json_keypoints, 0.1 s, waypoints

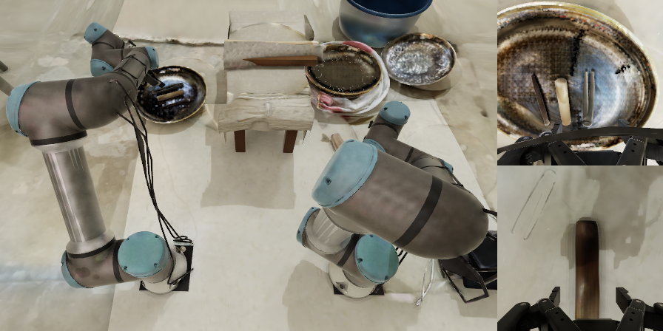R 354 -369 60, 0 0 -100, -32 95 0, 82. L 759 420 95, 19 -49 -85, 93 38 0, 83. Camera -175 19 986, 50 2 -87, 2 -100 -1
{"right": {"points": [354.3, -368.8, 180.4, 370.8, -417.1, 60.5, 337.8, -321.1, 60.3]}, "left": {"points": [736.0, 478.3, 197.3, 806.8, 439.0, 95.0, 711.9, 400.3, 95.5]}}

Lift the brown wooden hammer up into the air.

{"right": {"points": [356.5, -369.0, 176.7, 373.1, -417.2, 56.7, 339.7, -320.7, 56.8]}, "left": {"points": [736.0, 478.4, 197.7, 806.8, 438.7, 95.6, 711.8, 400.6, 95.9]}}
